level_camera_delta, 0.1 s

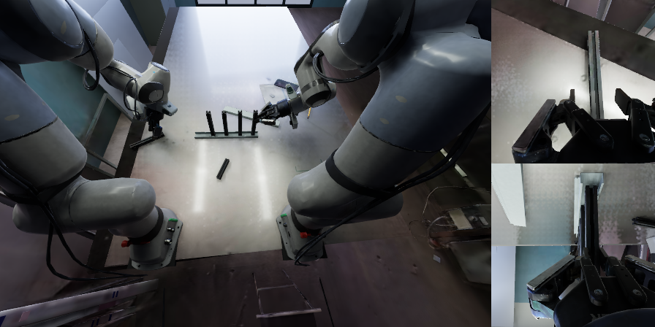R 71 575 572, -87 49 -4, 5 0 -100, 20. L -469 660 537, -42 86 -28, -54 1 84, 64. Camera 704, 2 87 49, 100 -3 0

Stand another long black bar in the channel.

R501503501500501499480 L492522502501499500499
